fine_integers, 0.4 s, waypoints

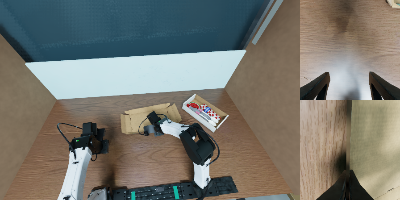R 383 -60 31, 42 1 -91, 90 12 41, 2. L 228 273 155, 27 1 -96, 2 -100 0, 52. Camera -45 9 872, 65 -4 -76, -8 -100 -2
38311,-5987,3113,18512,20949,4136,234,22763,27298,15470,-31075,-366,-4292,5190

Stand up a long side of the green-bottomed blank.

31578,-6997,3629,18478,22666,3217,0,22762,27336,15462,-31100,-336,-4272,5156
